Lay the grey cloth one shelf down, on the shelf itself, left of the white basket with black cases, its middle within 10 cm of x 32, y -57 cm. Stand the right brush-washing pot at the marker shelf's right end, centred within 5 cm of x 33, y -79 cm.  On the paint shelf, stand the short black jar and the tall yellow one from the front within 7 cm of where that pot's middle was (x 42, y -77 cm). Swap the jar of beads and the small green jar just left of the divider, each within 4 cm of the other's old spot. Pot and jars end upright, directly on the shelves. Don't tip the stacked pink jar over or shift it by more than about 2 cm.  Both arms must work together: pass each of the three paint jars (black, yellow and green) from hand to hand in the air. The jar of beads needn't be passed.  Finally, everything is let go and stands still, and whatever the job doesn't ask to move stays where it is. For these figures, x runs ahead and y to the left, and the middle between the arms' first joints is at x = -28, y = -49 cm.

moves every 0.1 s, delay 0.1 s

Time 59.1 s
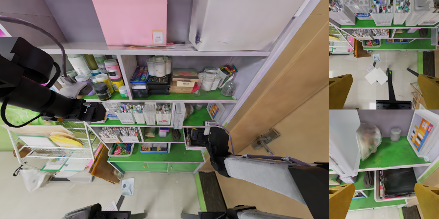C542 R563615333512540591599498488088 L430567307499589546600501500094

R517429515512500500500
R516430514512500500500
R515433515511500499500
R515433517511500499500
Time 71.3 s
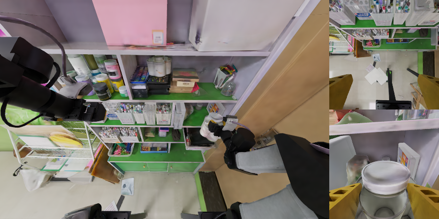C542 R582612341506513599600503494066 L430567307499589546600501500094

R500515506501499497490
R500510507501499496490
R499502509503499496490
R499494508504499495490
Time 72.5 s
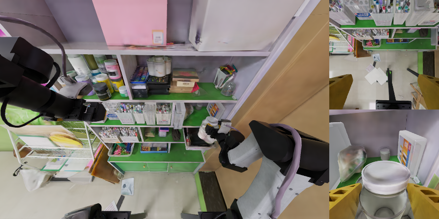C542 R584624345506516599600504494066 L430567307499589546600501500094

R497487505504499496490
R497487504504499496490
R497488504504499496490
R497489503503499496490
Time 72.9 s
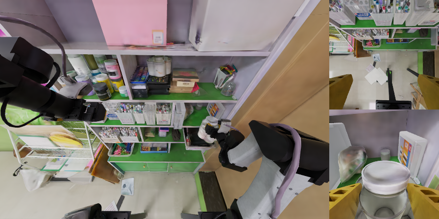C542 R583623345505515599600503494066 L430567307499589546600501500094

R499490502503499497490
R499492501502500498490
R500493501
R500493501
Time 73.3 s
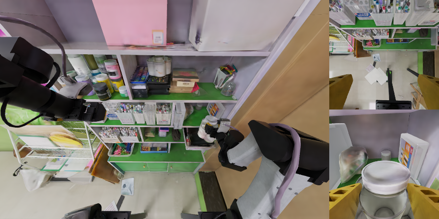C542 R582623346504514599600501495066 L430567307499589546600501500094

R501493500
R501494500
R501496500
hold
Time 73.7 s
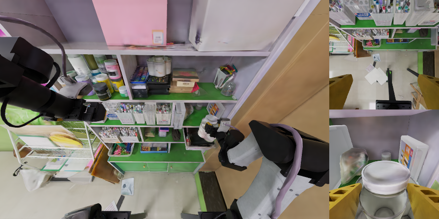C542 R583621346505513599600501495066 L430567307499589546600501500094

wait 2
R501500504
R501501509
R502503518
R501508525
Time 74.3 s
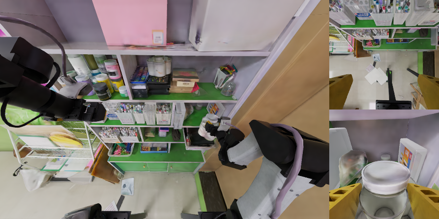C542 R583618349505510599600500495066 L430567307499589546600501500094

R502516532497500501490
R503525537495500501490
R504529538494500502490
R503528539494500502490
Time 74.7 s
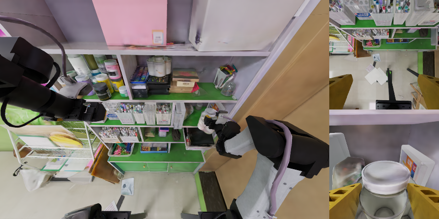C542 R584618361505508600600499495066 L430567307499589546600501500094

R503525534495500501490
R502524528495500501490
R501525521495501502490
R501526517495501502490
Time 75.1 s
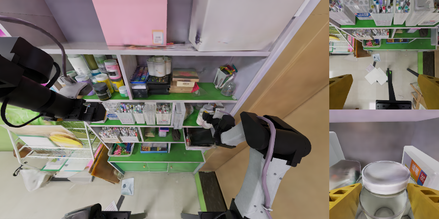C542 R585618372505508600600499495066 L430567307499589546600501500094

R500526516495500502490
R501527515494500502490
R501526515494500502490
R500526514495500502490
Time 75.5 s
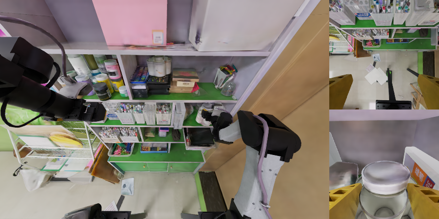C542 R586619378505508600600499495066 L430567307499589546600501500094

R500525511495500502490
R500526509495500502490
R500524508495500502490
R499523509496500501490
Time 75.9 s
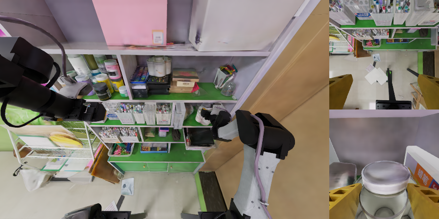C542 R586621381505509599600499495066 L430567307499589546600501500094

R499523509496500501490
R499524509496500501490
R499522507496500501490
R500522504496500502490
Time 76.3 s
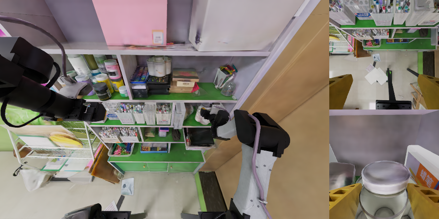C542 R586621383505509599600499495066 L430567307499589546600501500094

R500522502496500502490
R500522501496500502490
R499523501496500502490
R500523501496500501490
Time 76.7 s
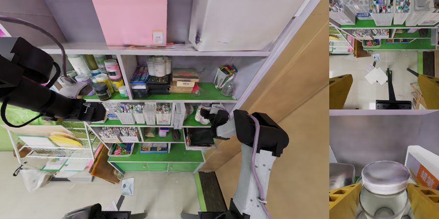C542 R586622383505509599600499495066 L430567307499589546600501500094

R499520500496500501490
R499513499497500501490
R499504500
R500503500
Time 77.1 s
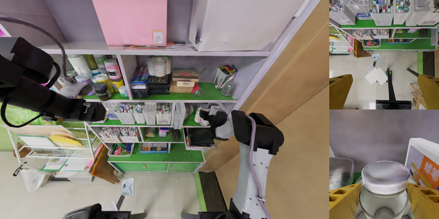C542 R586626384505512599600500495066 L430567307499589546600501500094

R500503500
R500503500
R500503499
R500503499
R500503499
R500503499
R500503499
R500502499
R500502499
R500502499
R500502499
R500502499
R500502499
R500502499
R500502499
R500502499499500500524
R500502500500500500524
R500501500500500500516
hold
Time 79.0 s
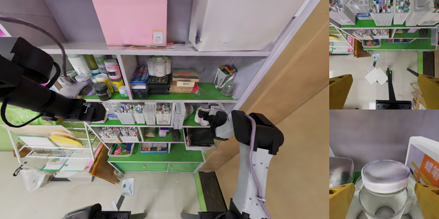C542 R586627383505513599600500495088 L430567307499589546600501500094

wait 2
R500495496
R500491493
R499488484
R499485475
R499481466
R500475462
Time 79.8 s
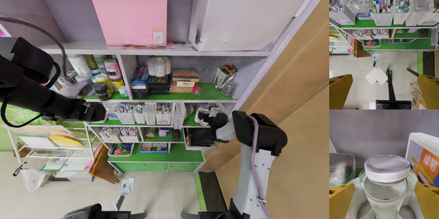C542 R584629377505516599600501495089 L430567307499589546600501500094

R500470459504500499500
R503468458505500499500
R505472468505500499500
R504475467504500499500
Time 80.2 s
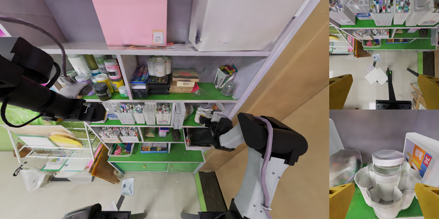C542 R584625364506516599600501494089 L430567307499589546600501500094

R502475463503500499500
R501473457503501499500
R502473470505500498500
R502463473504506498495
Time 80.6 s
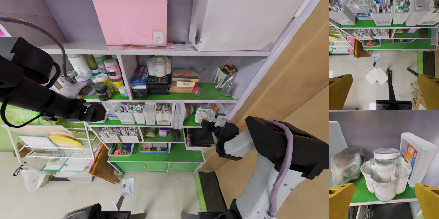C542 R583621353507516599600501493089 L430567307499589546600501500094

R501455470503513499495
R502441474503520498500
R503435483505524498500
R507438488504528499500
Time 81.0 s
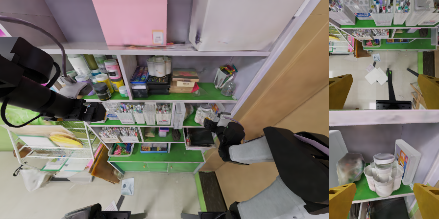C542 R581609346518518597598499481085 L430567307499589546600501500094

R512437490504530499500
R513430492507532499500
R514425492508532499500
R514428495508533499500
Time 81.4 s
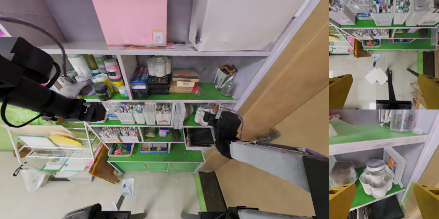C542 R580596345542522588590495458085 L430567307499589546600501500094

R515431499508533499500
R515437513509532500500
R515448527507531500500
R514468534504526500500
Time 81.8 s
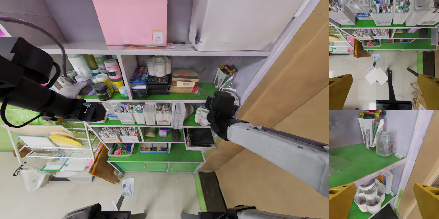C542 R582577352566518573575496434085 L430567307499589546600501500094

R512478533504522500500
R511481529505517500500
R508482520505513500500
R509486515504510500500
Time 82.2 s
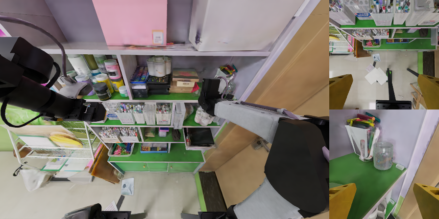C542 R584575365578518560562495422085 L430567307499589546600501500094

R510489513504508500500
R511491513503506500500
R512494511502505500500
R512493509502505500500
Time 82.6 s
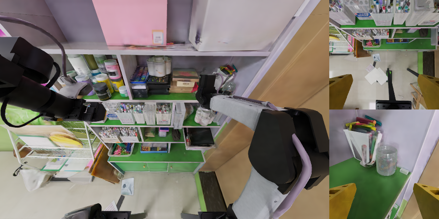C542 R585574370580517558559496419085 L430567307499589546600501500094

R512492504502505500500
R514494501502504500500
R515495500502504500500
R516496502502503500500
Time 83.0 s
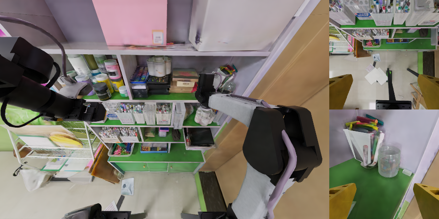C542 R586574372581517556558496418085 L430567307499589546600501500094

R516496503502503500500
R514495503502502500500
R511493503
R509491502
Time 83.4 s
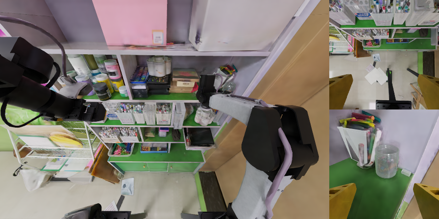C542 R588576373582517555556496417085 L430567307499589546600501500094

R507491502
R507491501
R507491501
R508491501
R506492501
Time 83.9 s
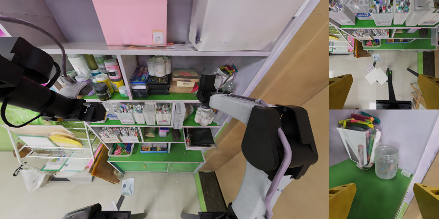C542 R590575373582516554555498417085 L430567307499589546600501500094

R504495501
R501498501
hold
hold
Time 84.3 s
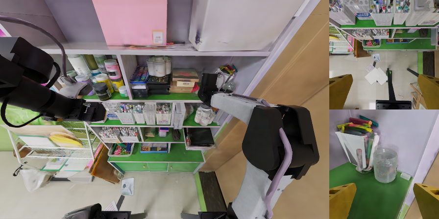C542 R590574373582516555555498417085 L430567307499589546600501500094

hold
R504501502
R508502504
R516507509
